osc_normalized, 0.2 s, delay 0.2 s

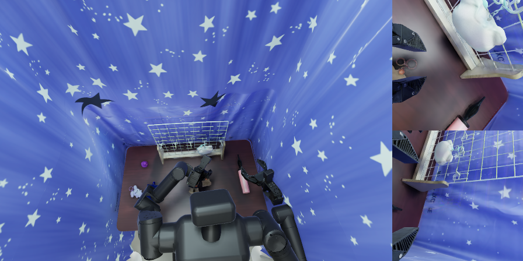R 371 -276 255, 87 35 -34, 37 -93 0, 108. L 377 -23 127, 44 -33 -84, -58 -81 1, 49. Camera 7 35 1316, 49 0 -87, -5 -100 -2

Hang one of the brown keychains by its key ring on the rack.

[0.000, 0.000, 0.000, 0.000, 0.000, 0.000, -1.00, -0.015, -0.007, -0.116, 0.099, 0.162, 0.001, 0.08]
